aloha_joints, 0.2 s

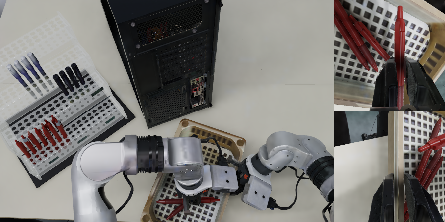R joints -69 -59 75 20 14 -63 63, 213 -76 76, -33 56 -76, 29 82 49, 9. L joints -116 32 -87 -6 -106 77 -12, 184 3 108, -17 -7 -98, -98 -10 18, 9. Camera 20 3 868, 45 8 -89, 5 -100 -7
[-2.029, 0.552, -1.524, -0.102, -1.854, 1.350, -0.208, 0.11, -1.204, -1.028, 1.317, 0.354, 0.253, -1.106, 1.104, 0.11]

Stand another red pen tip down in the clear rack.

[-2.034, 0.596, -1.499, -0.113, -1.839, 1.329, -0.239, 0.00, -1.204, -1.028, 1.317, 0.354, 0.253, -1.106, 1.104, 0.00]
